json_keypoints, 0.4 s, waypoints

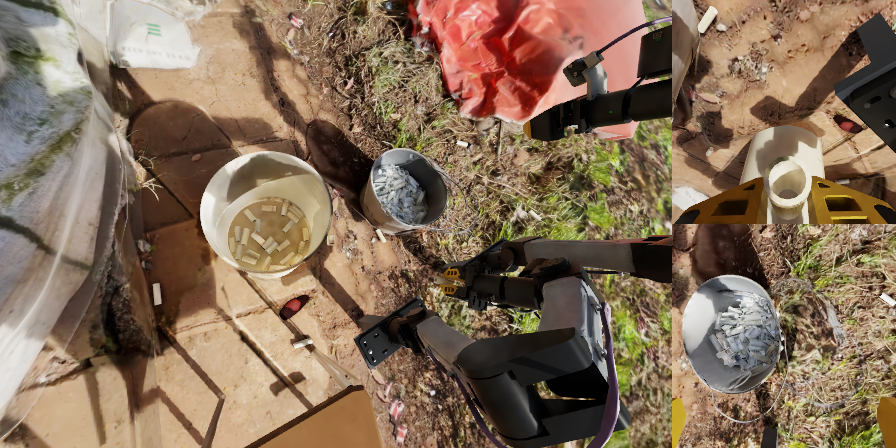R 272 -233 563, 45 -2 -89, -4 -100 1, 93. L 53 41 356, 32 22 -92, -72 69 -8, 16. Camera 218 422 930, 13 -33 -93, -48 -85 24
{"right": {"points": [218.6, -230.4, 670.2, 274.3, -176.8, 562.5, 269.8, -289.7, 563.2]}, "left": {"points": [14.4, 14.2, 466.6, 40.2, 52.8, 354.6, 65.7, 28.3, 357.6]}}

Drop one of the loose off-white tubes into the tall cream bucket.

{"right": {"points": [218.5, -230.5, 670.3, 274.2, -176.8, 562.6, 269.6, -289.7, 563.2]}, "left": {"points": [146.1, 90.7, 541.6, 160.2, 137.5, 431.6, 178.7, 130.0, 432.6]}}
